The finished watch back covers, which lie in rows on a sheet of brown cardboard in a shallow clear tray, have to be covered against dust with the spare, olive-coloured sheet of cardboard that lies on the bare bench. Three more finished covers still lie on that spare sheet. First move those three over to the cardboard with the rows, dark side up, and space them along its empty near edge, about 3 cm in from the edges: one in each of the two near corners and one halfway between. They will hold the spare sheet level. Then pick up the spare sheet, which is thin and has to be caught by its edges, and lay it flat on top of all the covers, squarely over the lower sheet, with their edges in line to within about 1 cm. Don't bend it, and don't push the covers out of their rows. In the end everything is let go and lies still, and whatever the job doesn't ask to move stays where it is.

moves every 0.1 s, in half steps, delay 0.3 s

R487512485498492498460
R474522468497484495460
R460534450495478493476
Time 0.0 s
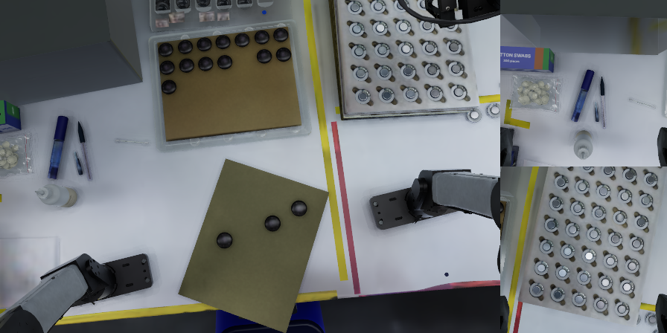C580 R574642338484590540596505528089 L387641291483588545596504528098

R452532440498472491500
R452532438498470489500
R456534441498472489500
R455538443496472489500
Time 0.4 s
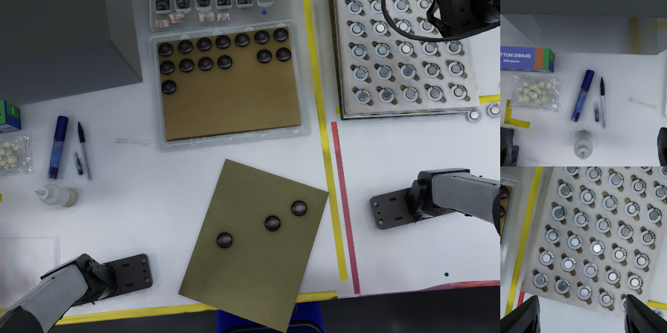C580 R568647332482592535593504536056 L387641291483588545596504528098

R457540443496472489500
R457540443496474491500
R457538443498476491500
R457538443498476491500
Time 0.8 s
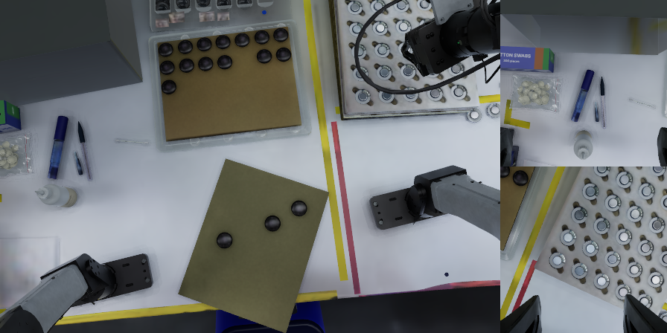C580 R559654322481594529585501553056 L387641291483588545596504528098

R457538443496478491500
R459540446496478491500
R459540446496480491500
R461540446496480491500
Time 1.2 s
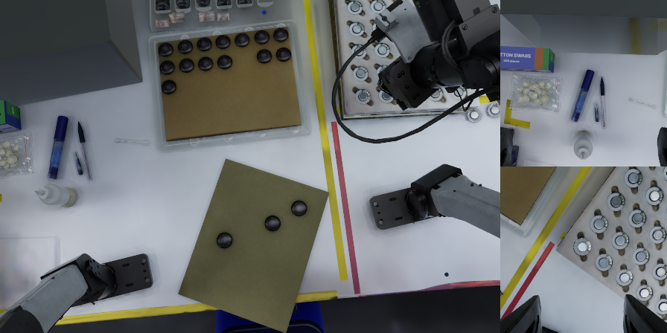C580 R550660312481595523574499567056 L387641291483588545596504528098

R461540446498480491500
R461540446498480491500
R459540446498480491500
R459540446496482491500
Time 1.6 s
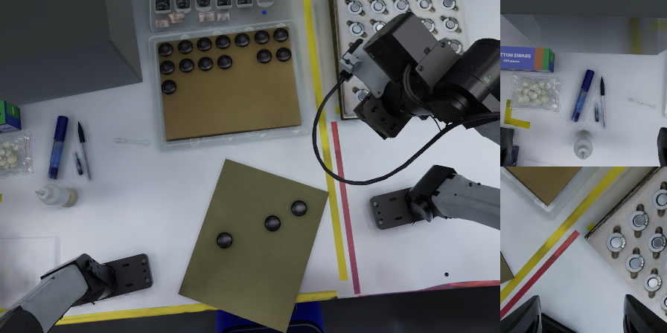C580 R541668301483597516560497580056 L387641291483588545596504528098

R458544448496482489500
R458546448496482489500
R458546448496482491500
R457544447498482491500
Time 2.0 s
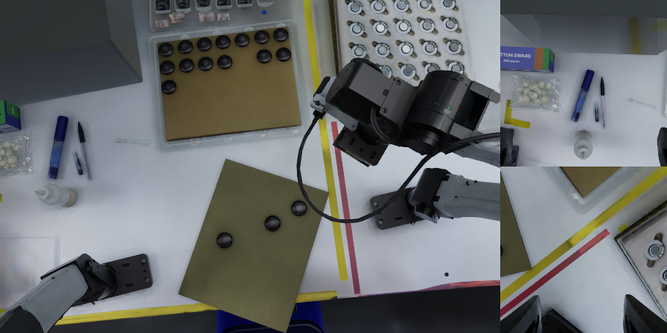C580 R534673292485598512549497587056 L387641291483588545596504528098

R457546447498482491500
R457548447496480491500
R458550450496480491500
R458550448496478491500
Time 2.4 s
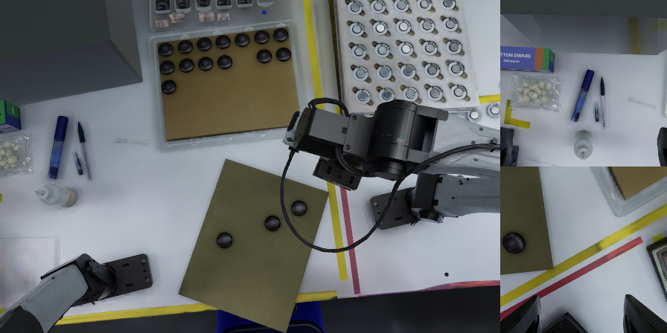C580 R526681283488599508536497593056 L387641291483588545596504528098

R459552446494476492500
R459554444492474490500
R459554444492472490500
R460556442492468490500
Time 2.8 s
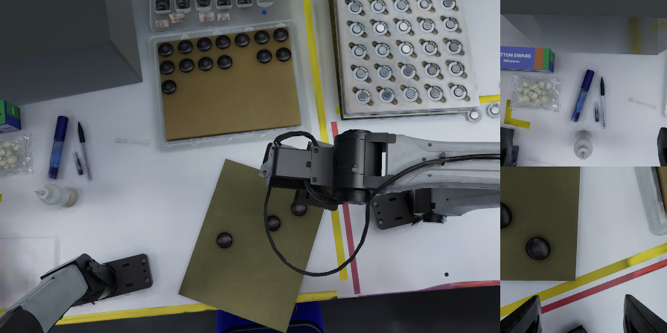C580 R518688275492600505523497597056 L387641291483588545596504528098

R460552442492466490500
R470532459493476494500
R471526465493478496500
R473520467493480496500
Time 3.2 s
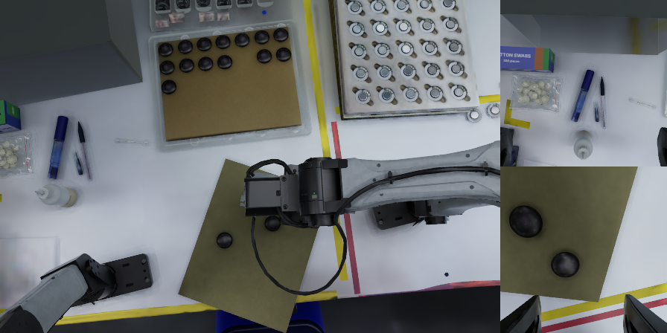C580 R512698266498600502509498600056 L387641291483588545596504528098

R473524465493478496500
R480522469493480494500
R485518474495484495500
R487512477495486497500
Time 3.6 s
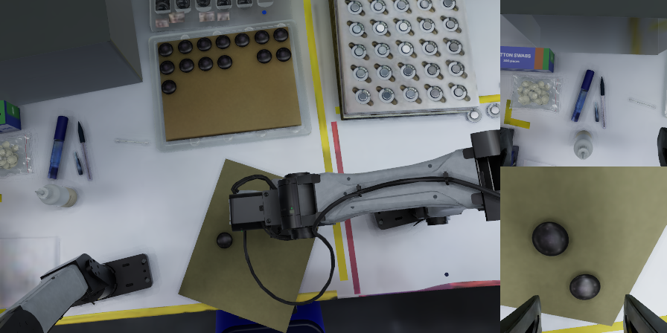C580 R507704261501600499498501600056 L387641291483588545596504528098

R488510479495488497500
R492510480495488495500
R492510480497488495500
R492510480497488495500
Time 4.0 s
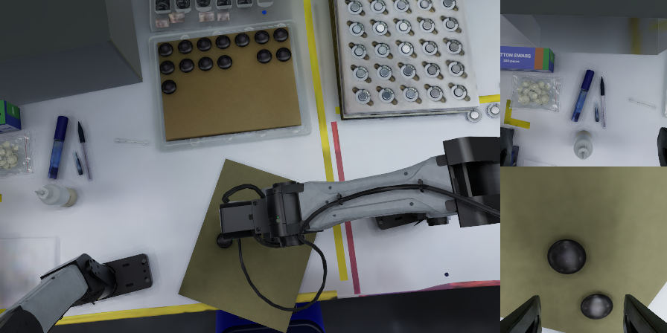C580 R505707259501600498493502600056 L387641291483588545596504528098

R496510481497490495500
R497506485497492495500
R500502490497494495500
R502500490497496495500
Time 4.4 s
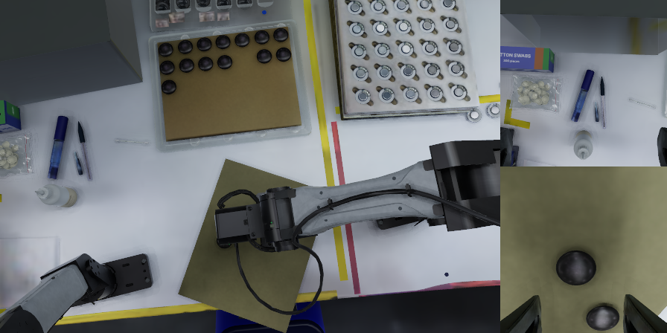C580 R503709257502600497489503599056 L387641291483588545596504528098

R504498491497496495500
R504500493497496495500
R504500493497496495500
R506500493
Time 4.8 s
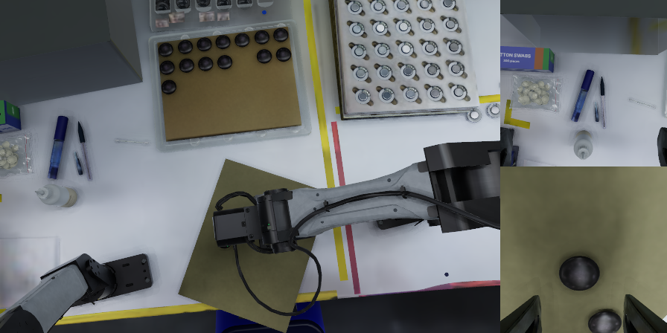C580 R503709257502600497488503599056 L387641291483588545596504528098

R507500495
R509500498
R508500500
R506500501
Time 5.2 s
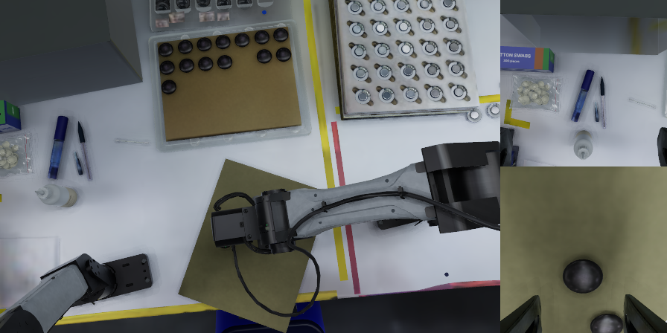C580 R502709256503600496487505599056 L387641291483588545596504528098

hold
hold
hold
hold
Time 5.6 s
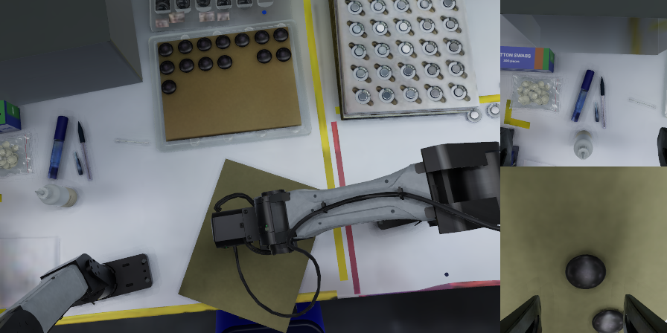C580 R503709256504600496487505599056 L387641291483588545596504528098

R500512502
R502524502
R503534503
R505540503
R503534503
R497528503
R497526503
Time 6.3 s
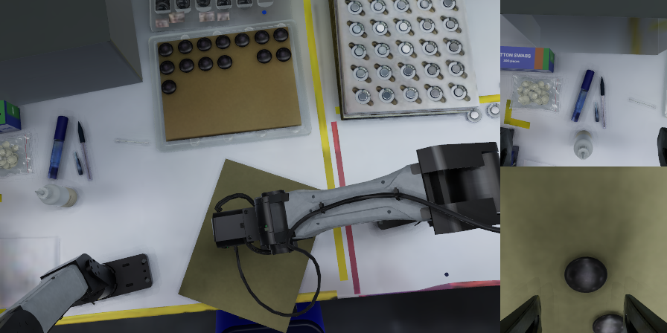C580 R504712256506600496487505599056 L387641291483588545596504528098

R497526503
R501526504
R499526504
R501526504
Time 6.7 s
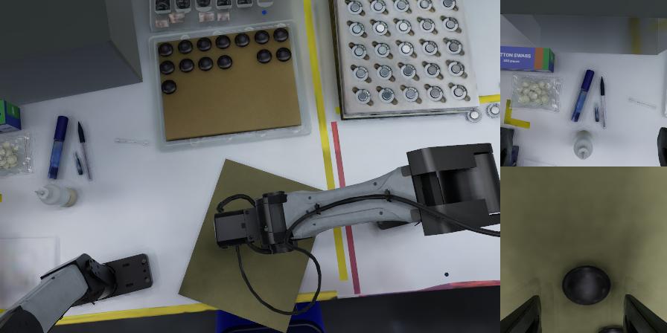C580 R504715256505600496486505599056 L387641291483588545596504528098

R499520504
R501514504
R501512504
R501512504
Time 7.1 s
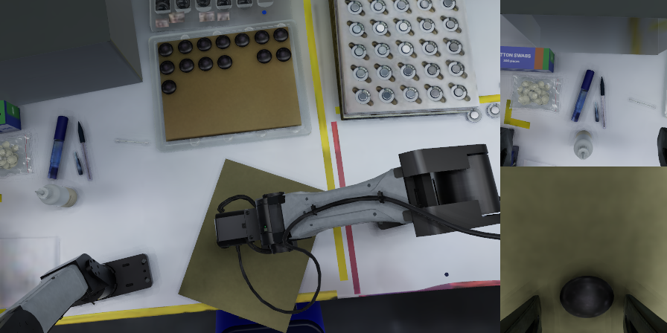C580 R504717256505600496486505599056 L387641291483588545596504528098

R501512504
R501512504
R503512503500502500469
R503512503500500500469
R506512501500500500483
R508506502500502498493
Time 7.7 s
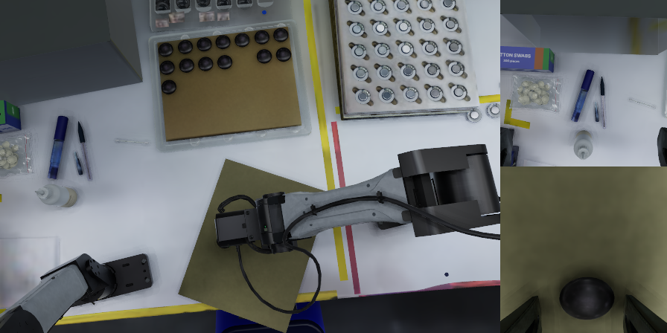C580 R504717256504600496486505599036 L387641291483588545596504528098

R508506502500502498493
R508506502500502498493
R508506502
R508506502
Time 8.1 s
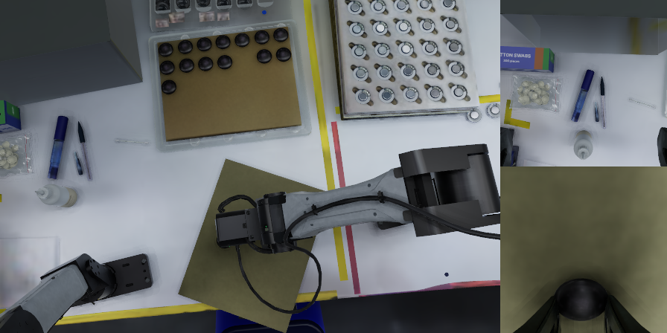C580 R503717256504600496486505599032 L387641291483588545596504528098

R507506504
R507506504
R507506504
R508506502
R508506502
R508506502
R508506502
R508506502
R508506502
R508506502
R507506504
R507484504 L518512492498508502460
R507462504 L535524483495516503460
R505436505 L554536471493524505476
R505410507 L561534465494528507500
R501408531499512504490 L564532463494530509500
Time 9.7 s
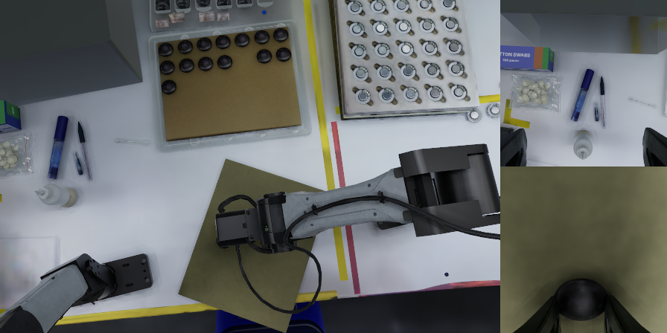C580 R504717256504600496486505599032 L389644290485589543596504526059

R504422554499522504490 L561534465493530511500
R515452577500530500490 L559538466493530511500
R518468582500532498490 L557540466492528510500
R515474579500532500490 L556540468492528508500
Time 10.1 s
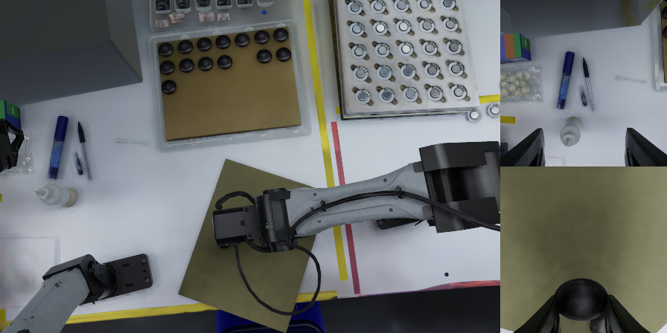C580 R504708261503600495493505600032 L401651284491591540600507507055

R515476579502532502490 L556540468494526509500
R515478577502532502490 L557542466492526508500
R517482578502532500490 L555540465494524509500
R515484577502532500490 L553538467494522507500
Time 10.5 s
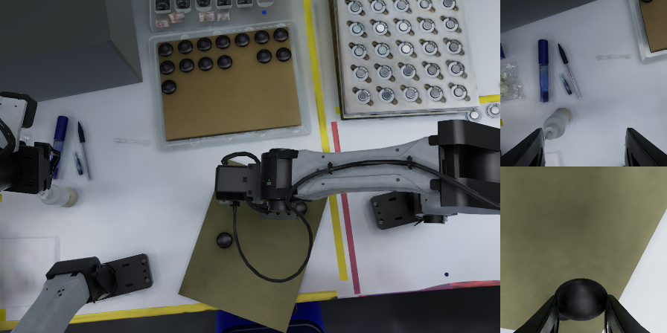C580 R506707275504600495512505599032 L412658279495593537599511487055

R515486579502534500490 L553540467492520506500
R513488581502534500490 L552542469492518506500
R510490582502532500490 L554542469492520506500
R506492583502532500490 L552544469492518506500
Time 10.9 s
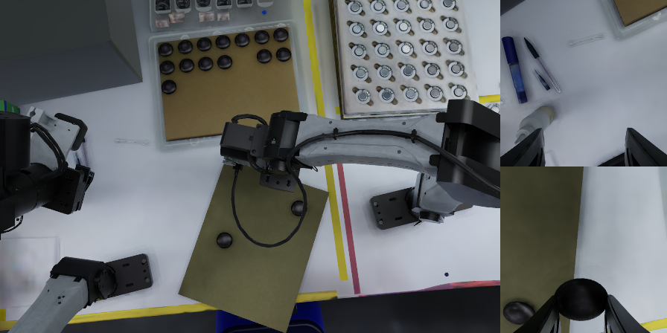C580 R508707287503600494527505596032 L422664275497594533595513471055

R504492583502532502490 L552542469494518507500
R502494582502534502490 L552542469494516507500
R502494584503534503490 L554542471494516507500
R499496578503532503490 L553544473492514506500
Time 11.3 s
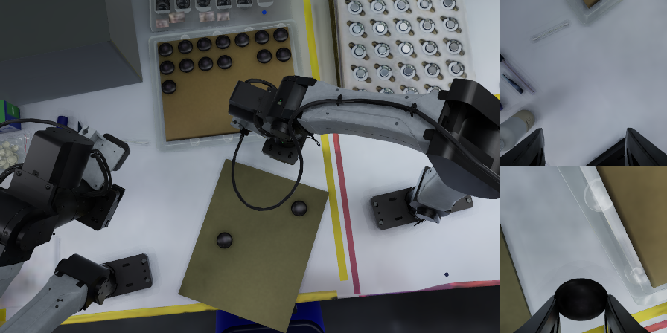C580 R511708300503600493544505590032 L432671269499596528588514455055

R498496573503532503490 L553546473492514506500
R493492548503522503490 L553548473494516507500
R491488529503512503490 L556548471495516505500
R491484514503506503490 L555550473495518505500
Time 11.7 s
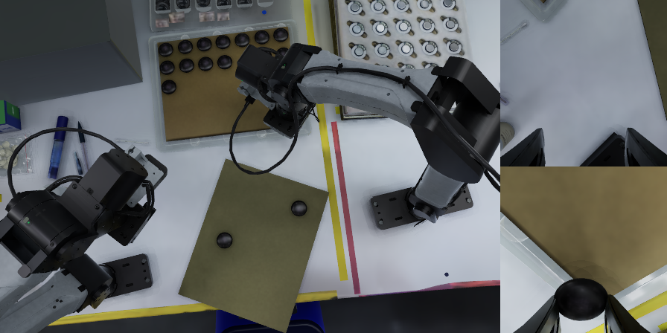C580 R514710312502600493558505581032 L443678264500597523580514442055

R490484510503504503490 L555550475492518506500
R492484508503504503490 L555552473492520506500
R492486508503504503490 L558554472491522504500
R494488507 L556556470489526504500
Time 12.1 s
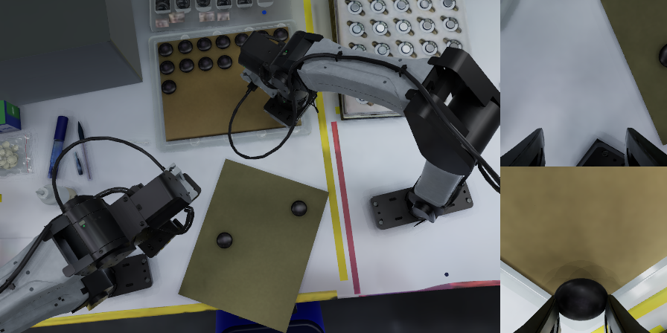C580 R514710315501600493562505578032 L452686259499598519571514431055

R497490503 L556556470489526504500
R502494502 L556556468487530505500
R504496499 L555558467487532505500
R504496499 L538540476489524504500
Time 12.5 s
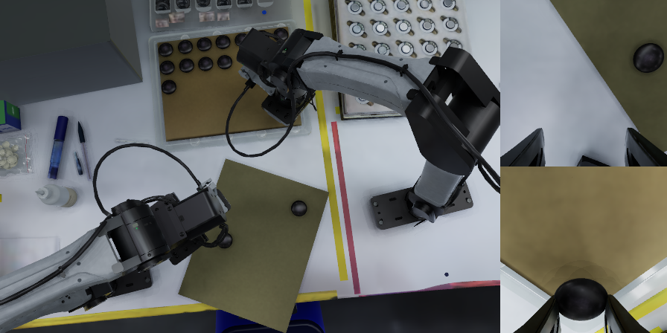C580 R512709316500600494563505578032 L462695256497599515560514421055

R502496498 L532534478491522502500
L529530480492520500500
L527532479491522502500
L523528481491518504500
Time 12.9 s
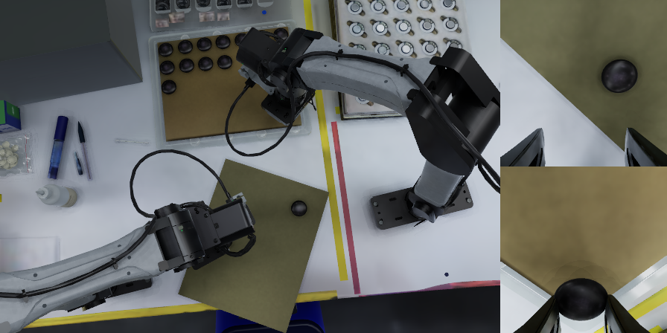C580 R513709315500600494563505577032 L469703253497599511550511414055

L518522484491516502500
L518516486493512503500
L517512487494512501500
L515512487494510501500
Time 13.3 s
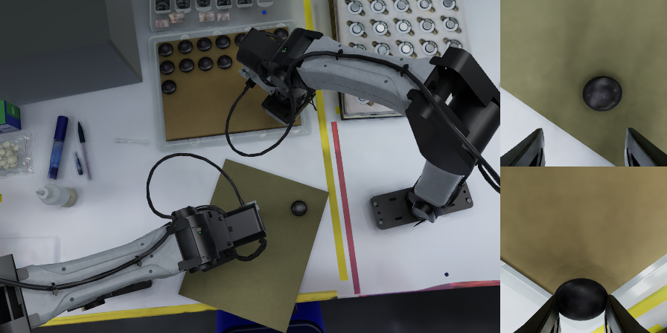C580 R513709315500600493563505577032 L473708251496600508542509410055

L517510487496510501500
L517508487496510501500
L515508489495510503500
L512502492496506501500
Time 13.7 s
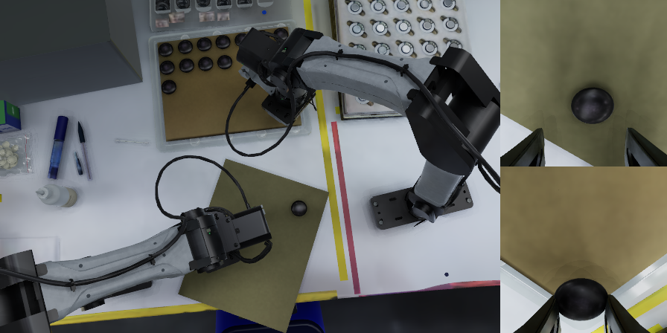C580 R513709315500600494563505577032 L475711250496600507538508408055

L510498494496504501500
L505496495
L503496495
L503496495
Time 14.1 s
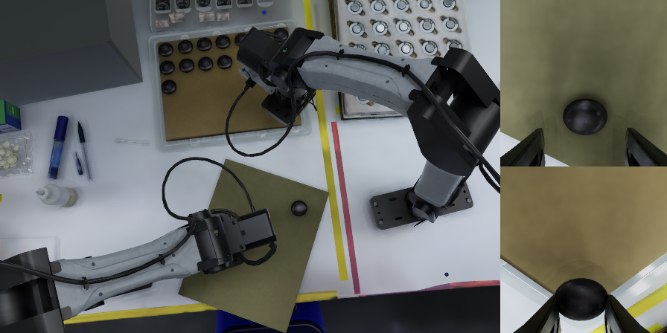C580 R513708315500600494563505577032 L476712249496600506536507407055

L503496495
L501496494
L497498495
L493500494
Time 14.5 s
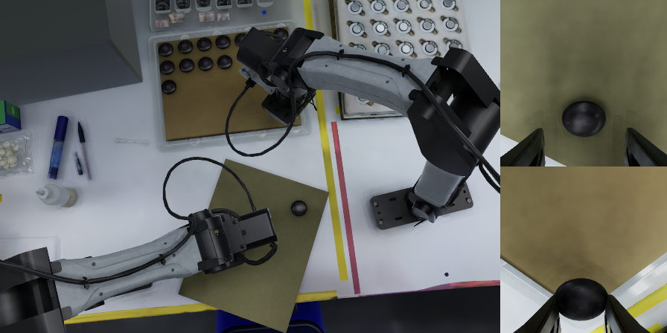C580 R513708315500600494563505577032 L477712249496600506535507407055

L495500497
hold
hold
hold
